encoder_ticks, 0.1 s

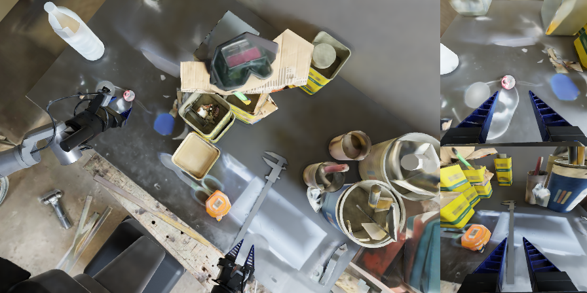R joints 7 -65 7 -139 -13 46 -37, 426 -282 112, 89 13 -44, 15 -99 0, 36. L joints -35 71 -33 -98 41 49 43, 546 365 58, 73 4 -69, 5 -100 1, 69. Camera 560 -61 1133, 7 5 -100, 60 -80 1
2130,1307,2126,464,1904,2566,1623,36,1650,2854,1667,934,2520,2603,2536,69

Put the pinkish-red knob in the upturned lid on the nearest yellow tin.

2129,1295,2137,467,1912,2567,1641,37,1597,2834,1649,1020,2564,2612,2589,72
